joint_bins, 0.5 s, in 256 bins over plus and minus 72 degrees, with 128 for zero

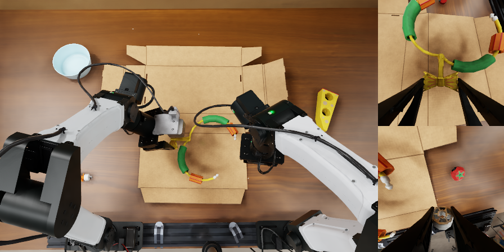R joints 28 88 55 -64 5 38, 196 -158 92, -8 -14 -99, -16 -98 15, 31. L joints -13 101 54 -39 37 78, 262 79 64, -10 -60 -79, -99 7 7, 61. Camera 65 30 788, 30 0 -95, -1 -100 0

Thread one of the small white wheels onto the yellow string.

143 138 138 126 128 134 68 128 128 128 128 128 128 137
